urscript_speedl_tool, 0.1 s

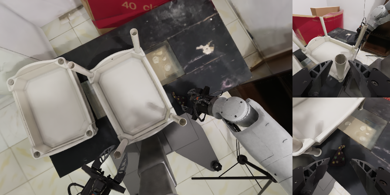R 192 699 18, -43 88 19, 42 1 91, 62. L -96 523 -167, 42 58 70, 86 0 -51, 44. Camera 767, 0 100 4, 100 0 0

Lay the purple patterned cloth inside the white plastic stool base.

speedl(in_tool([-0.015, -0.010, 0.154, 0.00, 0.00, 0.03]), a=5) # right
rq_move(61) # right
speedl(in_tool([-0.002, -0.001, -0.009, 0.00, 0.00, 0.00]), a=5) # left
rq_move(99) # left
